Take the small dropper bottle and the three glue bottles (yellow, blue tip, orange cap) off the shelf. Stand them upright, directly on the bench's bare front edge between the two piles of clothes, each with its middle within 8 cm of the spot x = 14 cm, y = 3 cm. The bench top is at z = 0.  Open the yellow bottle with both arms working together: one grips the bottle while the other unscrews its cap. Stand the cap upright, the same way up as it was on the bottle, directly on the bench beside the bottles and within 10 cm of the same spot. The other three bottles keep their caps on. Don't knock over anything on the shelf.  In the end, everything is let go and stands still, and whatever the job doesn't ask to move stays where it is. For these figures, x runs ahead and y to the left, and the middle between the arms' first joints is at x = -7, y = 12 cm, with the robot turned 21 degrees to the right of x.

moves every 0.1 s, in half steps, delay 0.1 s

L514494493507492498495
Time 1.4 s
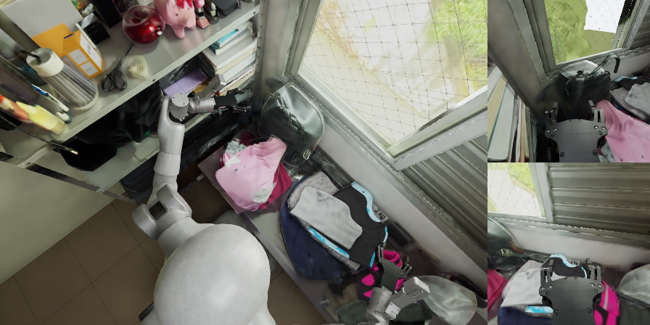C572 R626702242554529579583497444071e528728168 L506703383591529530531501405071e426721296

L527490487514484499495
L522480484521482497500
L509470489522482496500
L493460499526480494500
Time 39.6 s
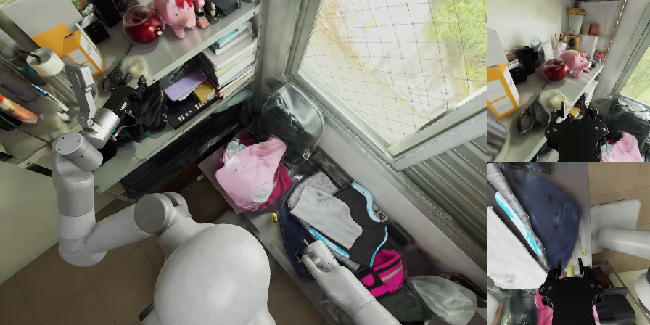C572 R563756238500600500416500445036e592644181 L424638360524520595597488479038e383679247

L429488475498474506500
L427488474498474506500e517466441
L427488471498474506500e518464439
L428490470496474505500
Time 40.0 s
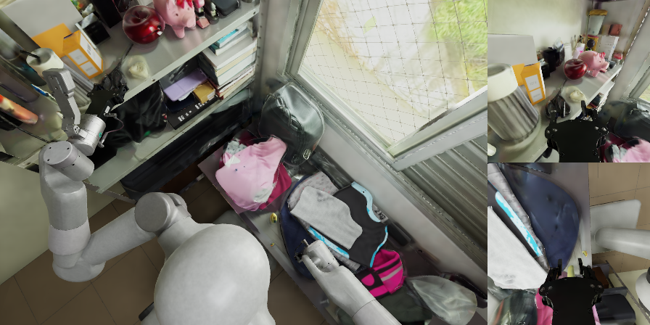C572 R563756238500600500416500445036e592644181 L409636354503523597600493498038e385674236

L428492470496476505500
L430492468493476505500
L431492467493474505500e520472462
L431494464493476505500
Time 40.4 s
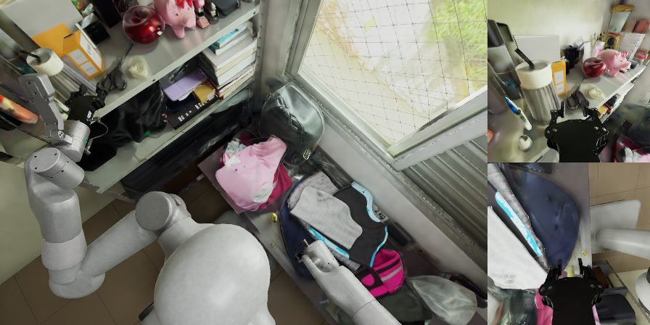C572 R563756238500600500416500445036e592644181 L397634349488526596599495513038e389670229

L434496464492478503500
L459496477496486502500
L465498480496488502500
L460502476494486500500
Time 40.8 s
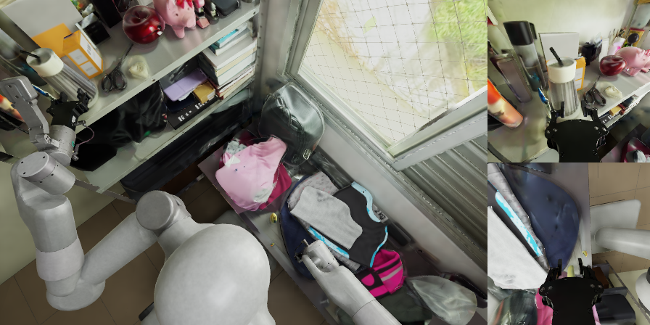C572 R563756238500600500416500445036e592644181 L386634343475530592597499526038e392665223

Re500496500 L470500482497490500500e504498495
L478500486497492500500
L485498490497494500500
Re500500497 L488498492e497502503
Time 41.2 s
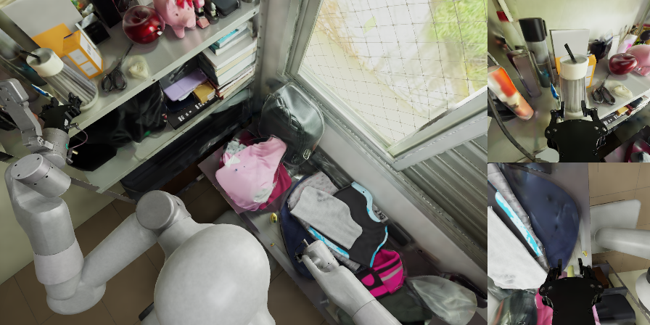C572 R563756238500600500416500445036e592644181 L381634340470532590595500532038e393665222

L488500490497496500500
L485502487498494499500
Re500498497 L488502490e501502498
L489502491498496499500
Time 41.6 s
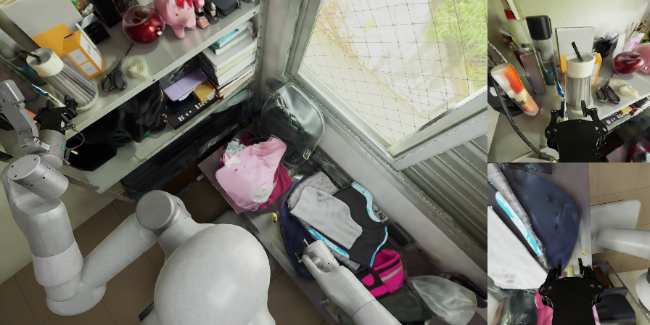C572 R563756238501600500416500445036e592644181 L378635337466534588593500536038e393664221

Re500498497 L495500496e497504503
L492500493498498499500
Re500498497 L494500495e497502503
L492500493499496502500
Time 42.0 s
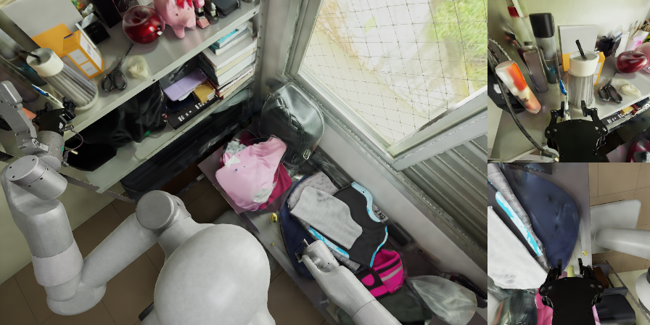C572 R563756238501600500416500445036e592644181 L377635337466535587593500537038e393665222

Re500498497 L494498495e499502502
L494500495
Re500498497 L497500497e499502502
L494500495498498499500e507492492
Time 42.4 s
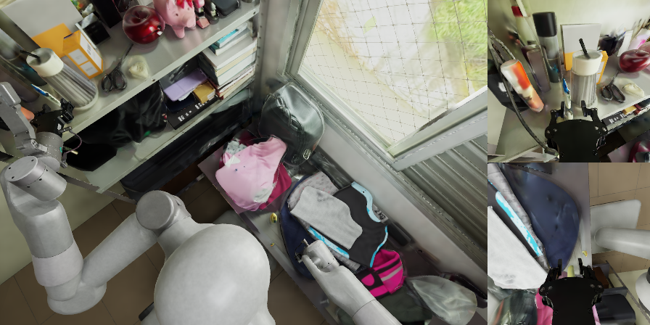C572 R563756238501600500416500445036e592644181 L376635336464535586593501538038e393665222

Re500498497 L494500495e500498500
L492502493
L495500496498498499500
L495498496
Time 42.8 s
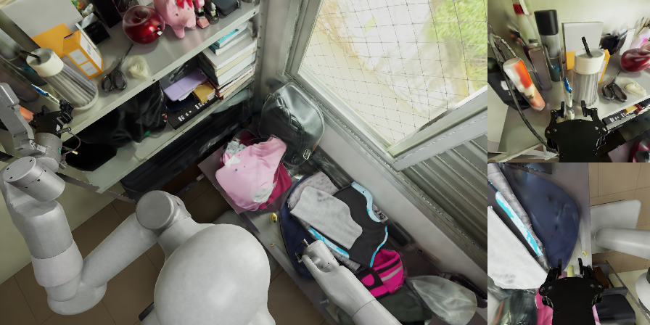C572 R563756238501600500416500445036e592644181 L376636335464537586592501539038e393665221

L497498497
L497500497
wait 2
L494510500
L490520502500502500500
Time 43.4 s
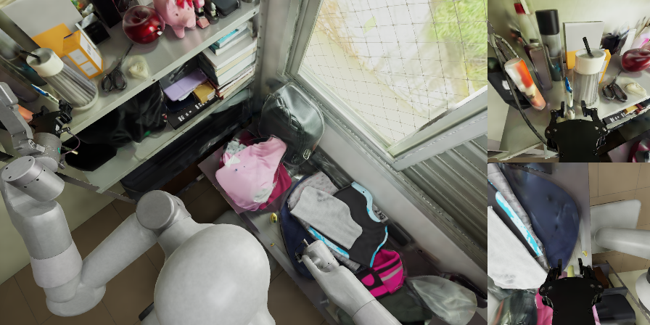C572 R563756238501600500416500445036e592644181 L375636335463537585592501540038e393665221

L495530503
L500534506500506497500e503536505
L503524505e504520501
L502522501
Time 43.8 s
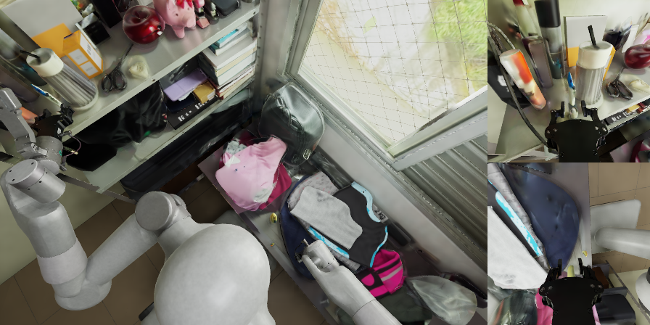C572 R563756238501600500416500445036e592644181 L373640335464537586592501538038e393671223

L502522501
L502522501
L503514503
L503512503
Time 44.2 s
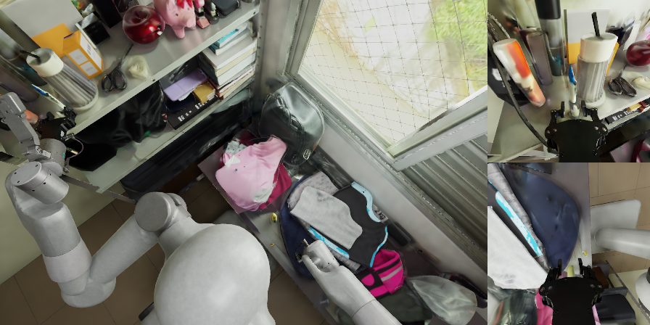C572 R563756238501600500416500445036e592644181 L373644335465537586592500538038e394675223

L503512503
L506514502
L506512502
L505512504
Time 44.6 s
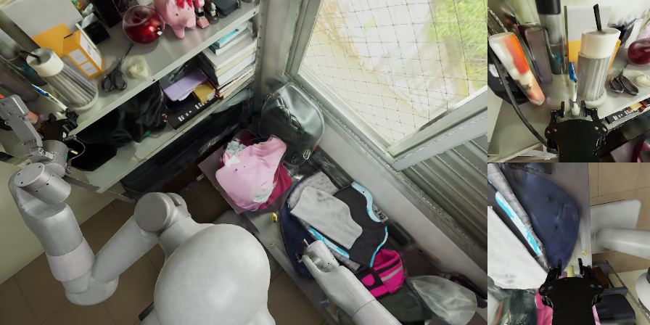C572 R563756238501600500416500445036e592644181 L373646335464537586592500538038e394677224

L503510503
L506508502500502500462
L506504502500502500462
L505502504500502500474
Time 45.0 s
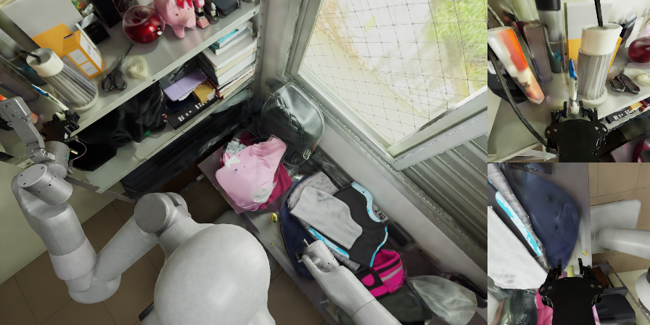C572 R563756238501600500416500445036e592644181 L373647335464537586592500538024e395679224

L503502503500502500478
L504502501500502500478
L504502501498502499478
L503502503
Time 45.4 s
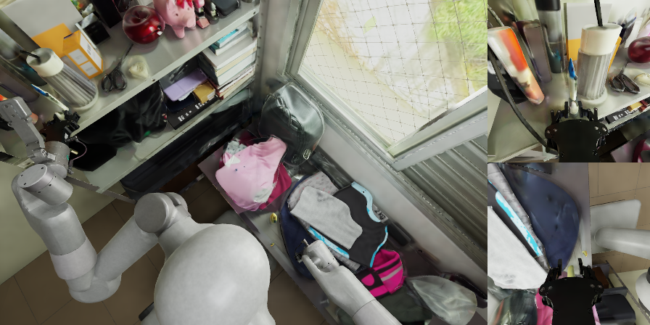C572 R563756238501600500416500445036e592644181 L373647335465537586593500538022e395679224

hold
hold
hold
L507490501
L511478502500502500490
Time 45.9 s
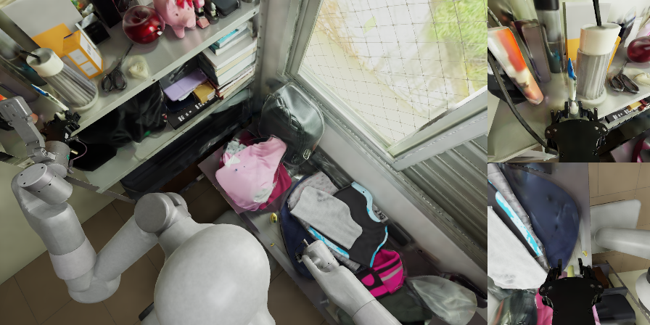C572 R563756238501600500416500445036e592644181 L374647336467538586593499536022e394678224

L522470511503506503490
L537466521506510502490
L553470533506516502490e493462496
L559472535507518504490e493460496
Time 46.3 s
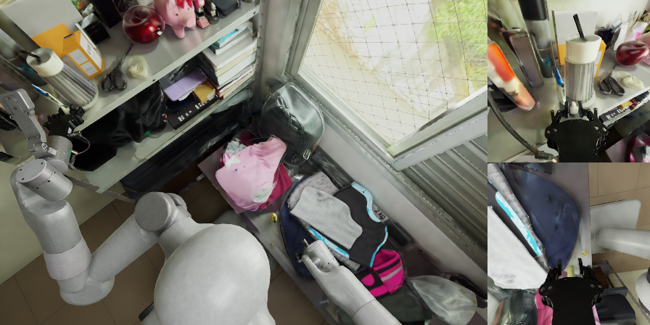C572 R563756238501600500416500445036e592644181 L382642340474535590596499528022e392673224

L559480533505516504490
L559482533506518502490
L565484535506520502490
L565484535504520501490e481486526
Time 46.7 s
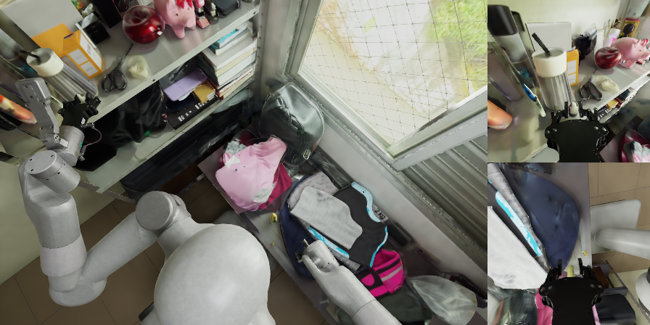C572 R563756238501600500416500445036e592644181 L394639347485532594599499516022e389668227

L568488535504520501490
L566492534504522501490
L569496533504522501490
L566496531504520501490
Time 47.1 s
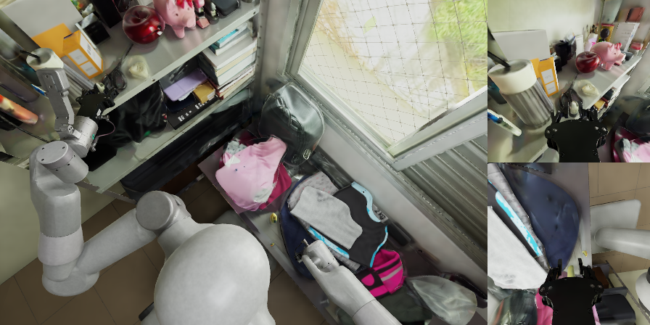C572 R563756238501600500416500445036e592644181 L408637354499530595600499501022e385667234

L567502529504522501490
L569506528503522500490
L570506529503522500490
L569512528502522501490
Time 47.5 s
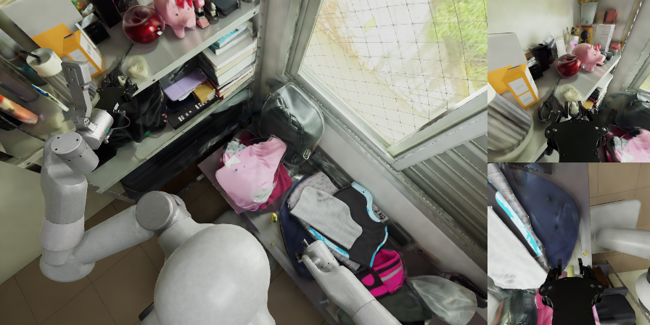C572 R563756238501600500416500445036e592644181 L421639360514528595599500485022e381668243

L569518528500524500490
L566518525501522498490e488528563
L564524524500520497490e490532563
L563528522498520499490
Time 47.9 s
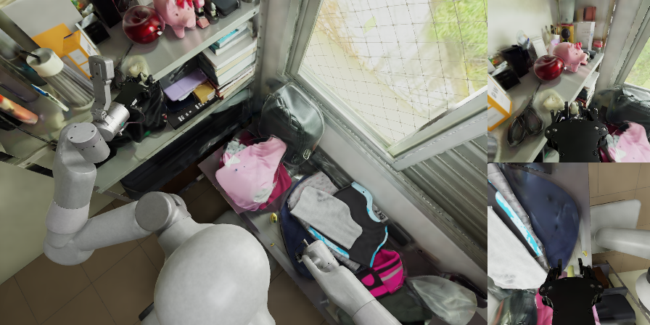C572 R563756238501600500416500445036e592644181 L433643364527529592596500472022e379671252

L563532522497522500490
L561536518498520499490
L557538517497518497490
L556538514497518497490
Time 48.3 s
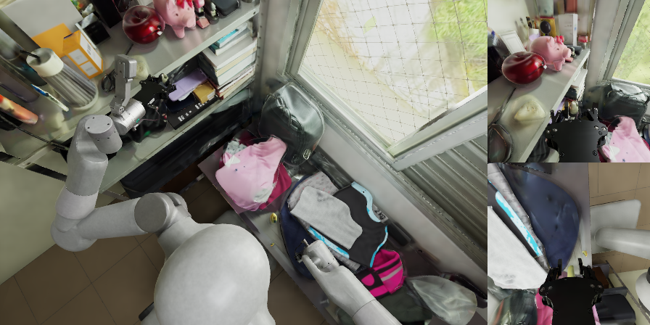C572 R563756238501600500416500445036e592644181 L447651369541531586590498457022e378675262

L556542512496518499490
L556546509496518499490
L554546507497518497490
L553548503497518497490
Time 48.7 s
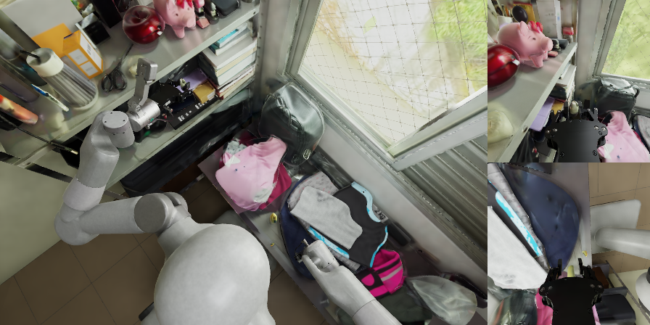C572 R563756238501600500416500445036e592644181 L457660371551533579585497447022e378677266

L550552501497518497490
L547552498497516497490
L544552495497516497490
L545552491498516499490e505514507
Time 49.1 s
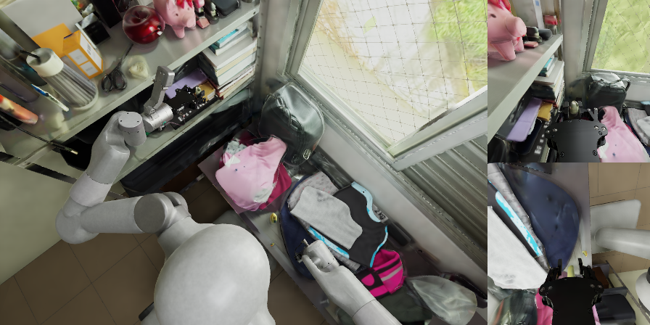C572 R563756238501600500416500445036e592644181 L468672370563534570576494435022e379678268

L542554488498516499490e505516507
L543552484498516496490
L540554482498516496490
L537556479498514499490
